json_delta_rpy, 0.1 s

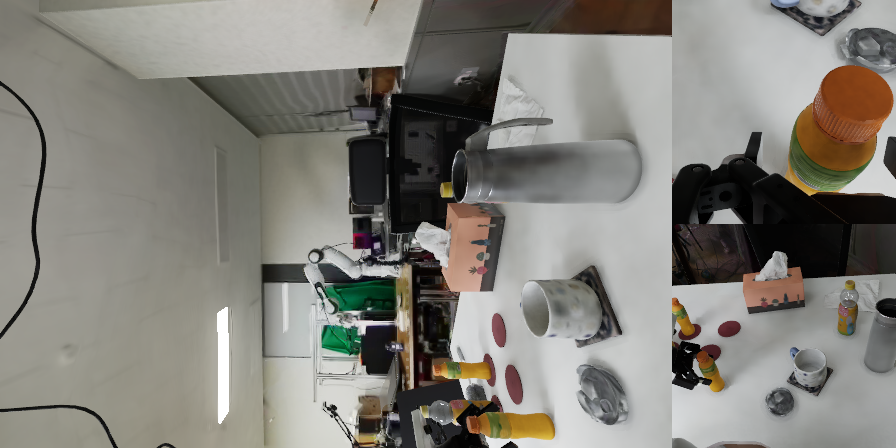R 433 134 90, 22 -74 -64, -96 -29 0, 84. Camera 102 -614 386, 81 58 7, 5 6 -100

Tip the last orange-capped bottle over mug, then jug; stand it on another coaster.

{"arm": {"grip": 0.95}}
